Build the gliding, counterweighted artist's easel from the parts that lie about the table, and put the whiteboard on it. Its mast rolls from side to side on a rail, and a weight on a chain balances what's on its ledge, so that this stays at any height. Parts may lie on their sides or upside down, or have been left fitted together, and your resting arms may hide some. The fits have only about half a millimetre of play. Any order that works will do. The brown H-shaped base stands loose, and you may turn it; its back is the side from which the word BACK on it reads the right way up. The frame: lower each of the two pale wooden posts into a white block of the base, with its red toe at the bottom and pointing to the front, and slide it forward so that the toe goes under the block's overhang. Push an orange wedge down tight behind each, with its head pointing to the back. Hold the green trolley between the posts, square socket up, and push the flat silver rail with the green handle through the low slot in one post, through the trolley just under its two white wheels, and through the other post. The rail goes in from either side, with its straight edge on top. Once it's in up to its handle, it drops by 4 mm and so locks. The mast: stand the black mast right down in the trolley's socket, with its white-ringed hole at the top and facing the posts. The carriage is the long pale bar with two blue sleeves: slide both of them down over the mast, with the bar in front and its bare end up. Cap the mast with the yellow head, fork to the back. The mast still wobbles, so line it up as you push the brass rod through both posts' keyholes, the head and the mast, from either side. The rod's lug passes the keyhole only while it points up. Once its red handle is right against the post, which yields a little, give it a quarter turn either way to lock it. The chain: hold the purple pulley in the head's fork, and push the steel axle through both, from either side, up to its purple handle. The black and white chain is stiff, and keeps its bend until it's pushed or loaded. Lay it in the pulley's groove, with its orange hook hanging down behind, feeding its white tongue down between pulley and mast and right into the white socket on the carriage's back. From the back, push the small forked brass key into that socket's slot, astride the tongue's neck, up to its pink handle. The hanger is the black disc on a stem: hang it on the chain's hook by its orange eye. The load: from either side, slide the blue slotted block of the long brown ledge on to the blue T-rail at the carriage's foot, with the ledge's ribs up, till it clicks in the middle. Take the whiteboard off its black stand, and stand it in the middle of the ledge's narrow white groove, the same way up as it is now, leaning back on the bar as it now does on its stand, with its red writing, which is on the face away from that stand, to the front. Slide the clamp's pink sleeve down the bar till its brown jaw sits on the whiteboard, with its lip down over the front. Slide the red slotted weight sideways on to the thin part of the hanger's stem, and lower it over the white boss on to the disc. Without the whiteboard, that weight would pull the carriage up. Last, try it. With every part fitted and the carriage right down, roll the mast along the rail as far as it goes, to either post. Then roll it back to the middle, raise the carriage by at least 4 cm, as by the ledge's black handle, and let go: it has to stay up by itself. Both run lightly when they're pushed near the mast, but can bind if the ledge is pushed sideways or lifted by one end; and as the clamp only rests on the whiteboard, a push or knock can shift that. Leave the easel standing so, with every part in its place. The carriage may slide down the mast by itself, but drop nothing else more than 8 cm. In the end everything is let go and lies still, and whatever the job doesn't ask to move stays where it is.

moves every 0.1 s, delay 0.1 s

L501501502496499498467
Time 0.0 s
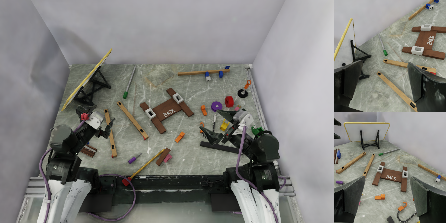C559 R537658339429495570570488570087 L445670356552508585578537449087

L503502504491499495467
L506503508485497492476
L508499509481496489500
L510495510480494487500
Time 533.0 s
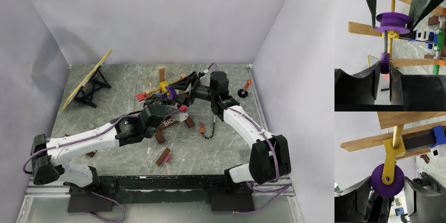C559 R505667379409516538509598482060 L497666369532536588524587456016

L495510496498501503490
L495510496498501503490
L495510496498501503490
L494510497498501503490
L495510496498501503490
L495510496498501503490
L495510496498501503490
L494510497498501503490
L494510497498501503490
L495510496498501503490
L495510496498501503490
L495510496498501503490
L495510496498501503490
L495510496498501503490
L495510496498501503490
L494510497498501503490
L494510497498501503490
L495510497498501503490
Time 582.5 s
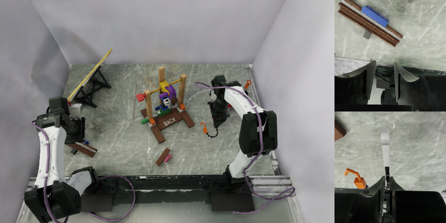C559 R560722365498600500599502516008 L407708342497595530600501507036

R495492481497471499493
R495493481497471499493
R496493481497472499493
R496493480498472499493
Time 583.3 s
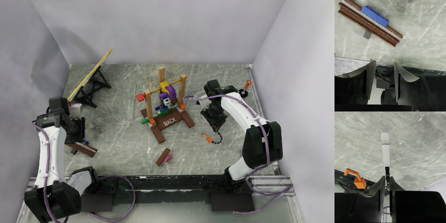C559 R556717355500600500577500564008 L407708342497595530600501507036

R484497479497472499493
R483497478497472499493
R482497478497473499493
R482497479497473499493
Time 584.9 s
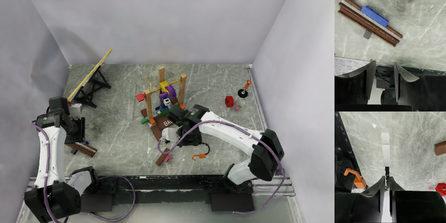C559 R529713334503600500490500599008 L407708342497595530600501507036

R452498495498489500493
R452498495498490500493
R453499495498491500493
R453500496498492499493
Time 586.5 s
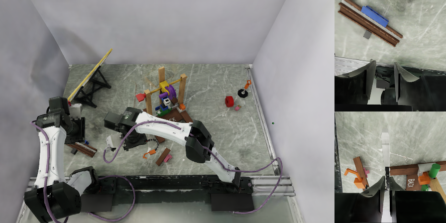C559 R473720338501600502462499592008 L407708342497595530600501507036

R493532499498499497493
R496528499
R495527499
R494525499
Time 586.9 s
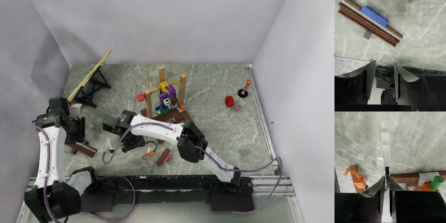C559 R472727338504600501462501592008 L407708342497595530600501507036

R495524499
R496523499
R497523498
R498523498
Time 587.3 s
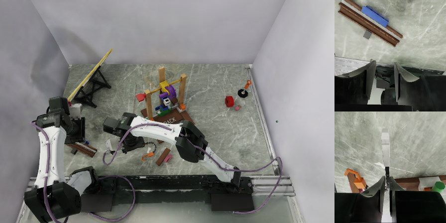C559 R471730338503600501462500592008 L407708342497595530600501507036

R498523498
R499522498
R498518498
R499515498
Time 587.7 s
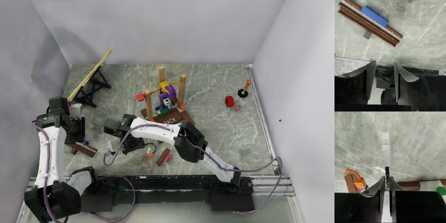C559 R471733338502600501462500592008 L407708342497595530600501507036

R499513497
R500513497
R500513497
R500513497498499498493
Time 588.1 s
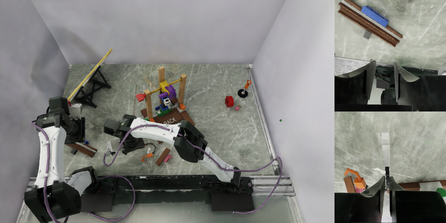C559 R471733339502600501462499592008 L407708342497595530600501507036

R500512497498499498493
R500512497499499498493
R501512497498499498493
R501512497498499497493
R501512497498499497493
R501512497498499498493
R500511497
R500510497
R500510497
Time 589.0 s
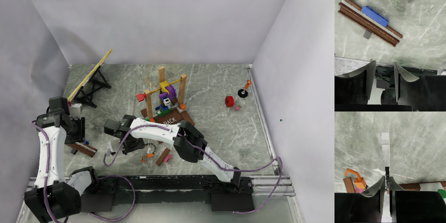C559 R471734339502600501462500592008 L407708342497595530600501507036

R500510497
R500510497
R500510497
R500509497
R500508497
R500504498
R499501498
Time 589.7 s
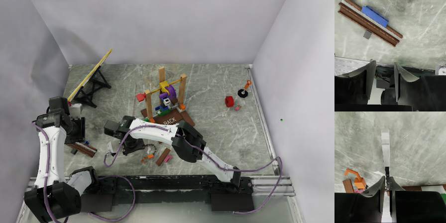C559 R471736338504600500462501592008 L407708342497595530600501507036

R500501498
hold
R500501498
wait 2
R500502498
R500505499
R500506499
R499507500
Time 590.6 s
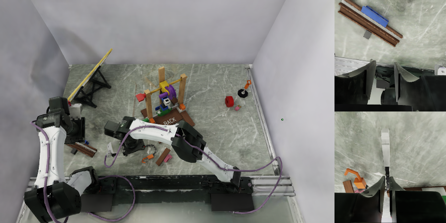C559 R471737338504600500461502592008 L407708342497595530600501507036

R499507500
R499508500
R499509500
R499509500
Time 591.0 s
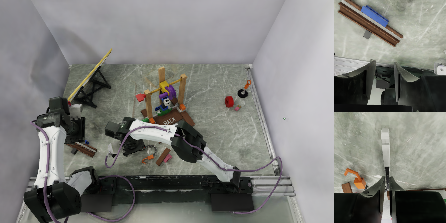C559 R471739338504600500461502592008 L407708342497595530600501507036

R499507500
R499505500
R499503500
hold
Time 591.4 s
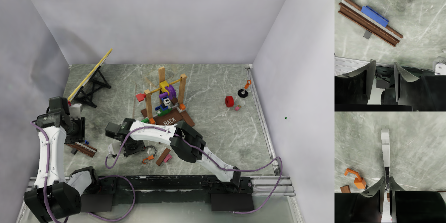C559 R471740338504600500461502592008 L407708342497595530600501507036

hold
R500501500500500499519
R500501500500500499519
R499500500500500500517
R499498501
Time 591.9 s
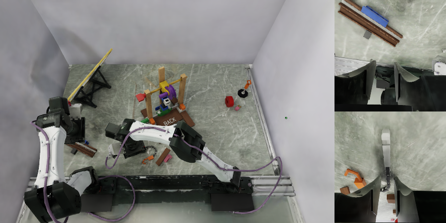C559 R471742338504600499461502592026 L407708342497595530600501507036

R499497501
R499497501
R499497501
R499497501
R499497501
R499497501
R499497501
R499497501
R499497501
R499497501
R499497501
R499497501
R499497501
R499497501
R499498501
R499498501
R499498501
R499498501
R499498500
R499498500
R499498500
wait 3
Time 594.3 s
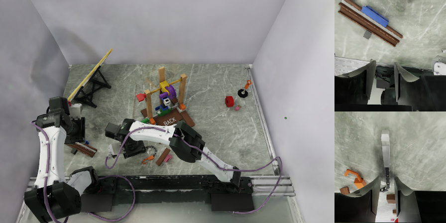C559 R471741338504600500461502592026 L407708342497595530600501507036

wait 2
R501486500
R501472500
R499459500501502502500
R499452500501504504500
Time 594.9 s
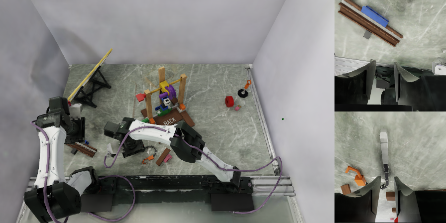C559 R469736338502600500461500592026 L407708342497595530600501507036

R501452499501505504500
R497448501501509510500
R491445503501513516500
R493457502501512514500
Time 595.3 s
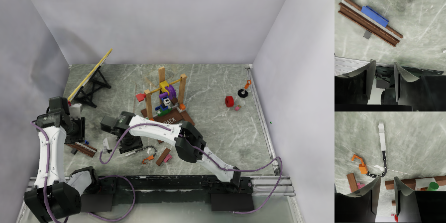C559 R467725338496600501464497593026 L407708342497595530600501507036

R488457505501513517500
R484457509501515520500
R480453511500517524500
R476446513501518528500
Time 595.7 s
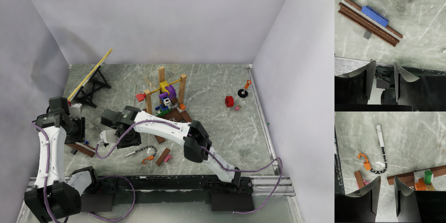C559 R464715339483599502475494597026 L407708342497595530600501507036

R478442515500519529500
R480443515499519529500
R487448518497520528500
R492453520496521526500
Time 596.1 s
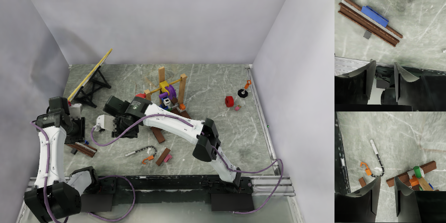C559 R459698342460591507493490599026 L407708342497595530600501507036

R498455522494521525500
R500454524493521525500
R504455525493521526500
R507455525492521526500
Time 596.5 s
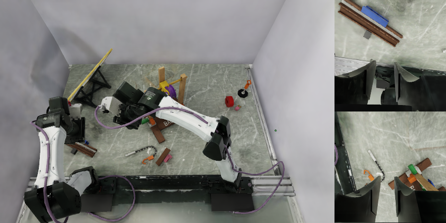C559 R461686349445583511514496599026 L407708342497595530600501507036

R511456525492520525500
R512455526492520526500
R515457526492519525500 L513500503499505499494
R519459525491519525500 L526500506498509497494
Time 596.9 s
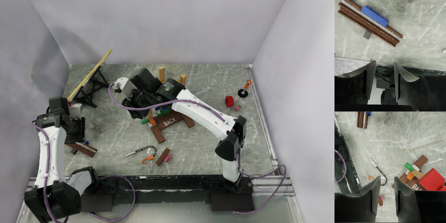C559 R467675357433573517533509594026 L407708342497595530600501507034

R511468518494514520500 L525500505498508497495
R510472515495512518500 L530499504497508497500
R509474513495511517500 L534498501496508497500
R513476514495511517500 L543498501495511496500
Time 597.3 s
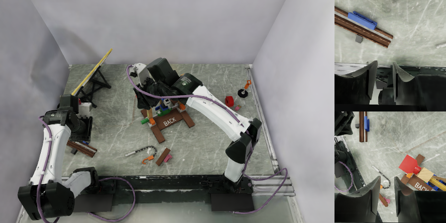C559 R472668361426564521543521588026 L418709345503596529600499492030

R519474517495513518500 L545499495494511497500
R521471517496513519500 L544500491493510498500
R521470515496512519500 L544499488492511498500
R512476512498508515500 L529499490494506499500
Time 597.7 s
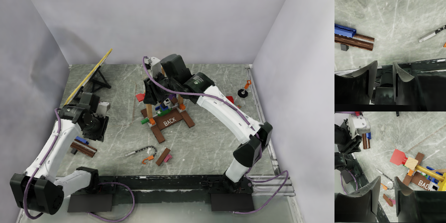C559 R481662366422557527552533579026 L434709345511597523596495473030

R513478512497508515500 L527499487494506500500
R515480511497509515500 L529499483494507501500
R522481512495511516500 L537499480493511501500
R527477512496512518500 L539500476492513502500
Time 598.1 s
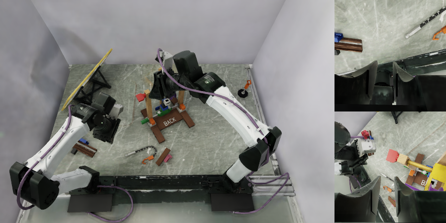C559 R487659369420551531555542572026 L446709341514597517592494461030

R528473511496512520500 L537500474492512503500
R526475509497511519500 L532500474493511504500
R527476508496511519500 L531500473494512505500
R528478507496511520500 L530501472494513505500
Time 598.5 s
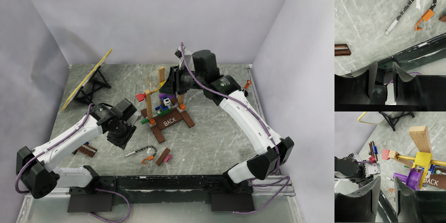C559 R497653371418542539557554561026 L460710334514598510583493445030

R524482507497509518500 L524501476495511505500
R528482505496510520500 L524502478495514506500
R531481504496511522500 L525503479496516507500
R536484501494512525500 L527506491496521508500
